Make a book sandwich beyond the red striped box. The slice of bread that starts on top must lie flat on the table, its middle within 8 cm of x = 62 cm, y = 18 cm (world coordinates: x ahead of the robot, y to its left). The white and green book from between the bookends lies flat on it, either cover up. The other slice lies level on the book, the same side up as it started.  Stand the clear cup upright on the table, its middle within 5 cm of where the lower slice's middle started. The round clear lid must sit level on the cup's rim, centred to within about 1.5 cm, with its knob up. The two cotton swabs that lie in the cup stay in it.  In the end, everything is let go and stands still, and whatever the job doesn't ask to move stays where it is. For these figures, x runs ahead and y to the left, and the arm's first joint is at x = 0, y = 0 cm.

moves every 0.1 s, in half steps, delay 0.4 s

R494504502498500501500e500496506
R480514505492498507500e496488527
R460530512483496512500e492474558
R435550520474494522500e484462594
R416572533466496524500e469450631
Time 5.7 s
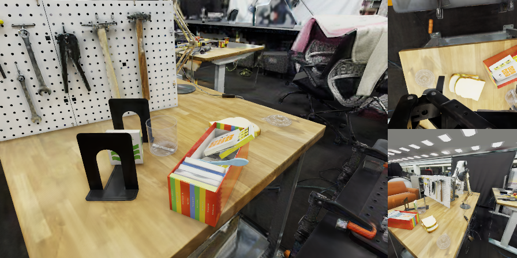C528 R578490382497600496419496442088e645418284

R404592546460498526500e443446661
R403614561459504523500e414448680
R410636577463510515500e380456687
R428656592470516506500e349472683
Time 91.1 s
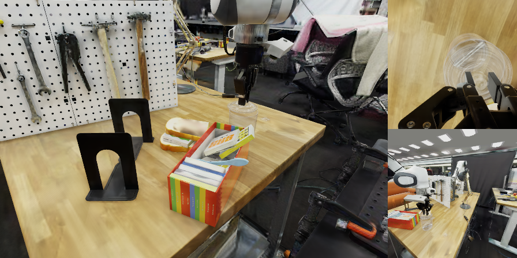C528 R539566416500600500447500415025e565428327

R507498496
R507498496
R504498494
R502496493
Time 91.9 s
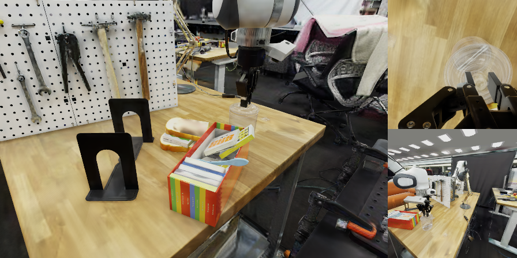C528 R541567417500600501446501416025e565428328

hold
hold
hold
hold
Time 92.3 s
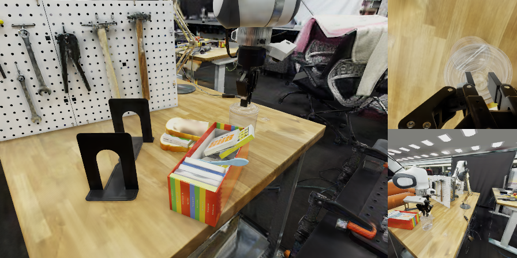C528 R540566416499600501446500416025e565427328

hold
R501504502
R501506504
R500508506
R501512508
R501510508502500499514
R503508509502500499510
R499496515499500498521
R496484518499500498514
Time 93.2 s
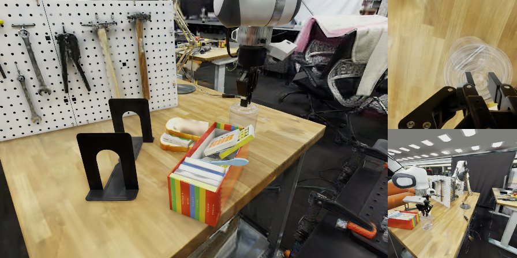C528 R540566415499600500446500416025e566427328

R494444521499500498508
R494408519
R496380508
R494370496494504500500
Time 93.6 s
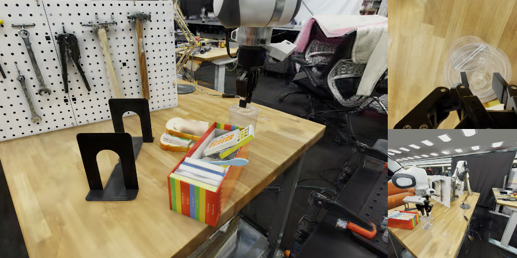C528 R540566416498600501446500416041e566427328

R496394489492506501500
R499420485492506501500
R504454486493506498500
R506476487494506496500
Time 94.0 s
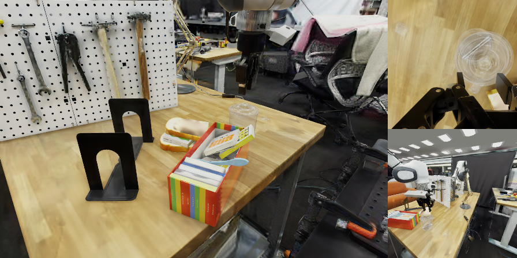C528 R539555420499600504448503415046e570423325

R507490489496506495500
R508494491496504493500
R506492494497504492500
R507490496498504494500
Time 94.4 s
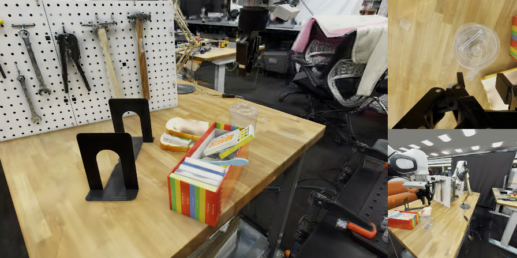C528 R538544419496600503448500415046e578418323

R504490499498504494500
R502492499
R499494503
R498496505
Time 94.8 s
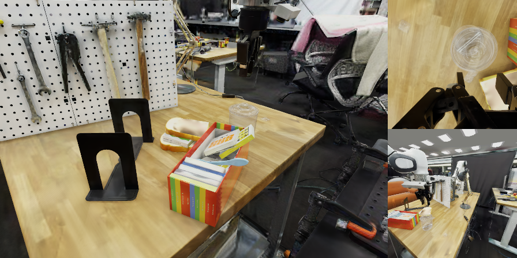C528 R539544418497600502447500415046e579417323

R498498505
hold
hold
R503502503
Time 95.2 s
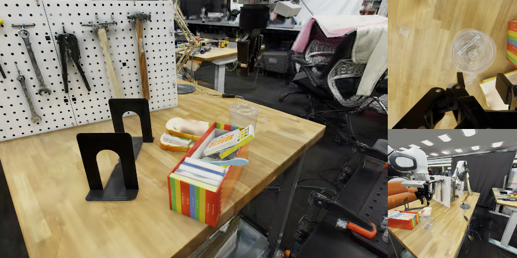C528 R539543418499600501446500416046e579417323

R503502503
R503502503
R503502503
R503502503
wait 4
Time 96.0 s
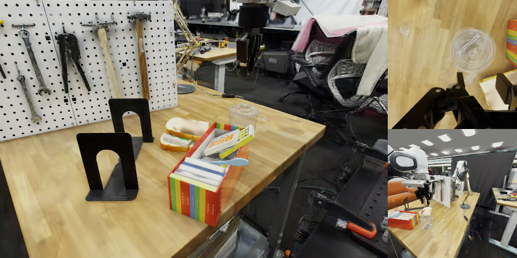C528 R539542418499600501446500416046e579417322

hold
hold
hold
hold
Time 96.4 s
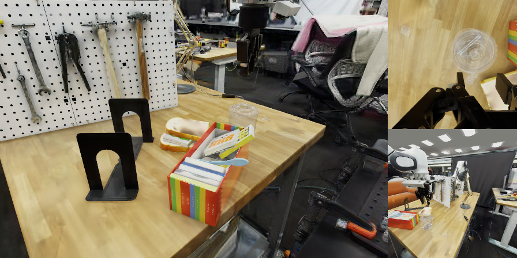C528 R539543418500600501446501416046e578417322

hold
hold
hold
hold
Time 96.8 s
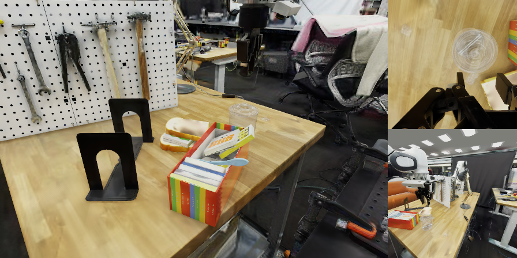C528 R539543418500600501446501416046e578417322

hold
hold
hold
hold
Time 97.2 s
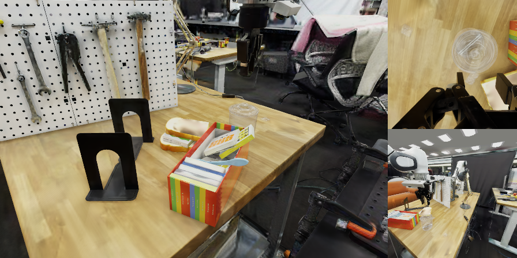C528 R539543418500600501446501416046e578417322

hold
hold
hold
hold
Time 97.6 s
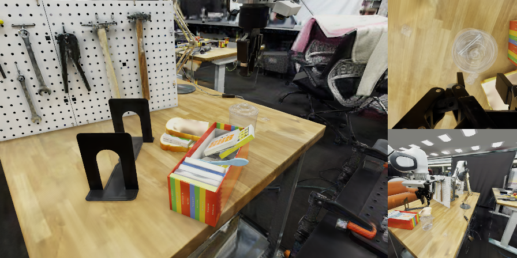C528 R539543418500600501446501416046e578417322

done
